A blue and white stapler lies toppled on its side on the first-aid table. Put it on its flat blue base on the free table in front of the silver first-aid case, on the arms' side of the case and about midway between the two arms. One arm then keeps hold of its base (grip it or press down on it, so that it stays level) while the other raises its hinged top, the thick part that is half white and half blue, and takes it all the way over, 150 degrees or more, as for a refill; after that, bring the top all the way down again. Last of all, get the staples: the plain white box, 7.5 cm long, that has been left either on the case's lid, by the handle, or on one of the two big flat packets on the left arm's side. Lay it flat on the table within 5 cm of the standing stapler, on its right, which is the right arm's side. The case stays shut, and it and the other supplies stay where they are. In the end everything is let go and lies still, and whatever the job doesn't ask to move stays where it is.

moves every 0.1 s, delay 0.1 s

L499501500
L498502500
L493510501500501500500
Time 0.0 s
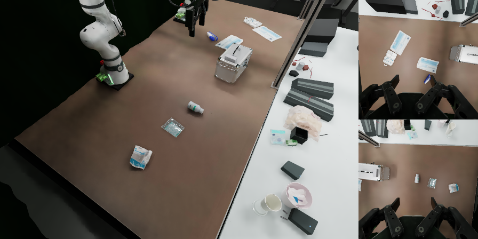C554 R516590421505600498453501412087e411546480 L645592633503600499452501412087e549548703

L488517501501503500500
L477532502501505500500
L467543503502507500500
L452560506502510500483
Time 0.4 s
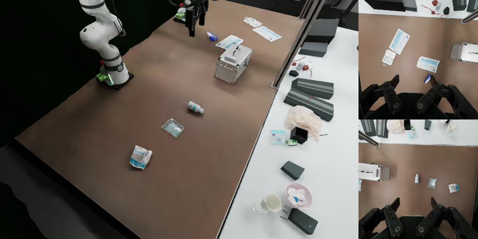C554 R516590421505600498453501412087e411546480 L642599632502600501450502414087e546547704

L441573509503513500483
L430587513503515500485
L423595515503516500500
L419600517503516501500
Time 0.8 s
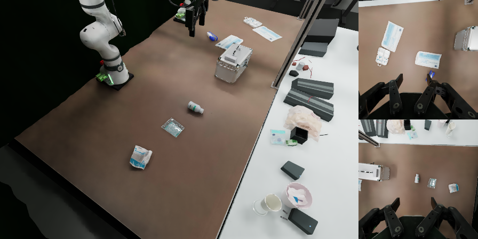C554 R516590421505600498453501412087e411546480 L629620632500600505440504420070e538544708

L419601518502516501500
L420600518502516501500
L421599517501516501500
L424594515501516502500
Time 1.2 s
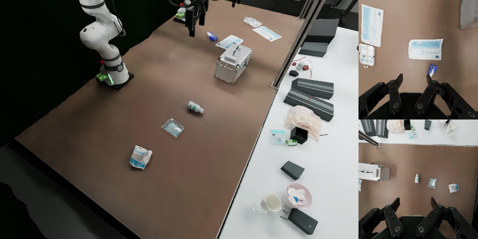C554 R516590421505600498453501412087e411546480 L606652635499600510428506431070e530543711

L428591513501516502500
L436581511500514502500
L444574508500513503500
L455560505500510503500
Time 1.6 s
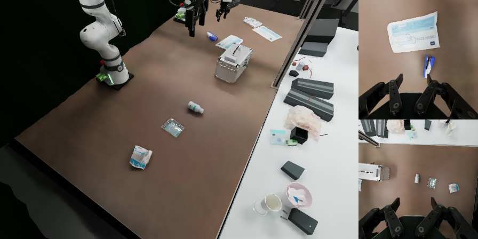C554 R516590421505600498453501412087e411546480 L585680638498599513418506442070e529543709

L464550502500509502500
L476535500500506501500
L484525499500505500500
L492513498
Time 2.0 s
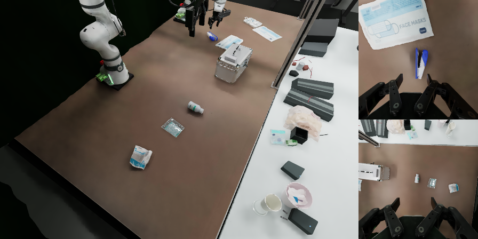C554 R516590421505600498453501412087e411546480 L574695640496599514414504449070e534544704

L496506498
L498502497
L499500497
L499500498
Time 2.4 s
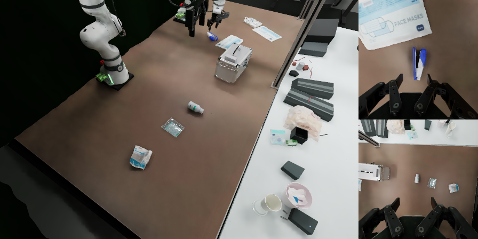C554 R516590421505600498453501412087e411546480 L572697640496599514413503451070e536545702

L499500498
L498500498
hold
hold
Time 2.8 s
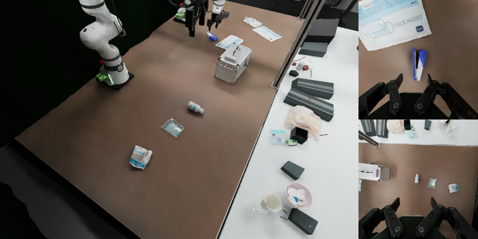C554 R516590421505600498453501412087e411546480 L572697639497599514413504451070e536545702

hold
hold
hold
hold
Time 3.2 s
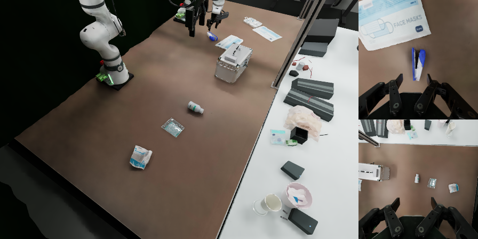C554 R516590421505600498453501412087e411546480 L572697639497599514413504451070e536545702

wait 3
L500500501
L499501501
L497508502
L496515502501500500500
L495525503
L495534503
L495539503
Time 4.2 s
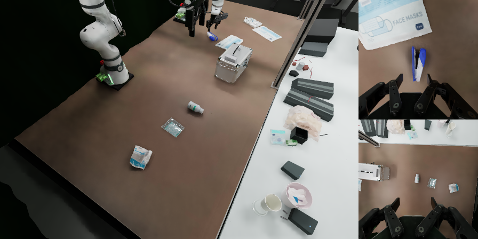C554 R516590421505600498453501412087e411546480 L571700640499599514413506451070e537546700

L497540503
L499533502
L501525501
L502516499
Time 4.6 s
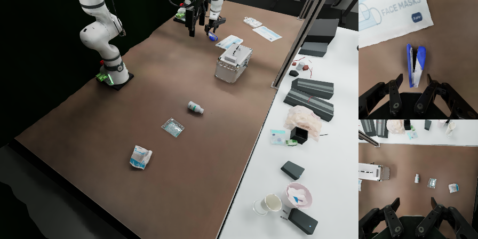C554 R516590421505600498453501412087e411546480 L569710642498599514413505452070e544548695

L503509497
L504504496
L504503496
L505503496
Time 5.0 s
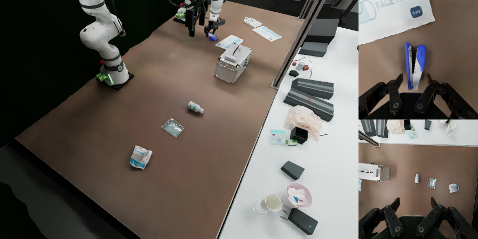C554 R516590421505600498453501412087e411546480 L569712642498599514413505451070e547550693

L504503496
L502503497
L500502498
L499501500501501500460
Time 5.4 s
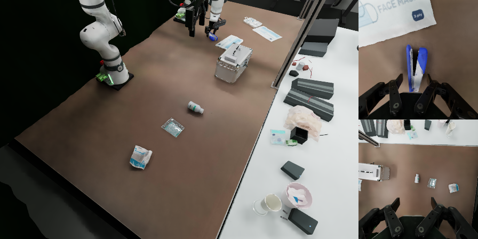C554 R516590421505600498453501412087e411546480 L570713641497599514413505451070e548550692

L499500501501501500460
L500499501501500500460
L500499502501500500460
L501499502501500500460
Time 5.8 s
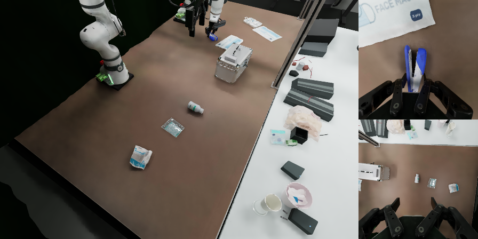C554 R516590421505600498453501412087e411546480 L570713641497599514413505452037e548551692

L500499502501500500462
L500499503501500500468
L500499503501500500468
L500499503501500500468
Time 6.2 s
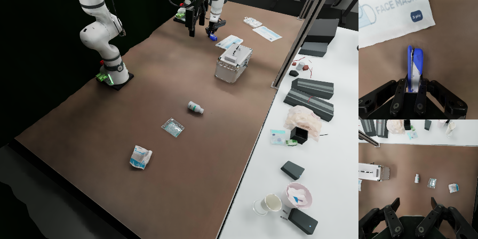C554 R516590421505600498453501412087e411546480 L570713641497599514413505452032e548551692

L500499503
L500499502
L499499502
L499499502
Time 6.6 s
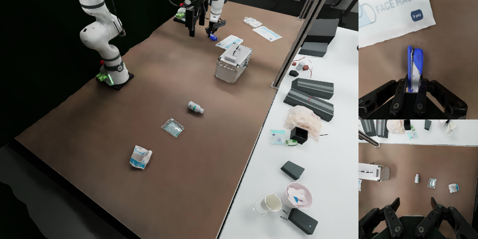C554 R516590421505600498453501412087e411546480 L570713641497599515413505452032e548551692

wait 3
R500501501 L500496501
R500501502 L500493501
R502505508502501499500 L500479500
R503509515503503498500 L500465498
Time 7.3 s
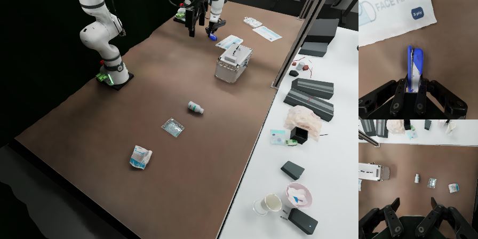C554 R516590421505600498453501412087e411546480 L570713642497599516413505452032e547550692

R506518530507505497500 L496448488498502503490
R508526542509508495500 L493436481497504505490
R510536560512511494471 L485431460495508513490
R510544573515514494471 L478432443494512519490
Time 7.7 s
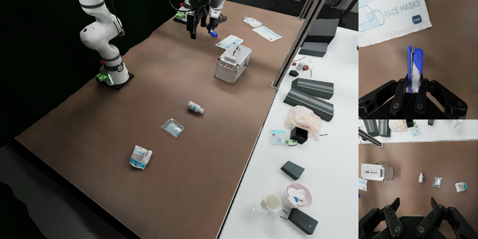C554 R519596429507600505450508414085e410546481 L569701640494598518413503451032e540547698

R509553588519516493475 L468444418492516528490
R509560597521518493485 L460457400490518535490
R508565602523519494495 L455471386488519540490
R507567604523520496500 L454483378486519544490
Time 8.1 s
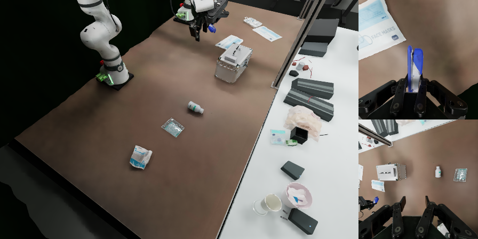C554 R525612455515596524440528425058e406545486 L559682622474595516409481464032e537547698

R507568603524520497500 L455491376484518545490
R508567602525520498500 L457493375482517545490
R509566600525519499500 L463494385482513541490
R510565597525519500500 L469492395482510537490
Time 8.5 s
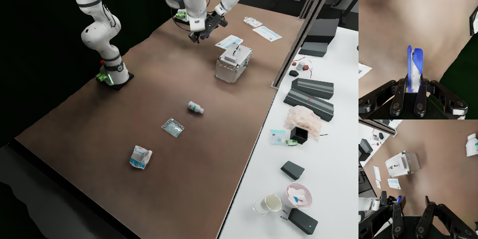C554 R530633488523585546430548447058e404544490 L545677592443581513418445485032e554558681

R512562591524517502500 L479492417484506530490
R514560586523515502500 L486491434487504524490
R515554574520512501500 L494491454489502517490
R516549564518509501500 L499491466491500512490
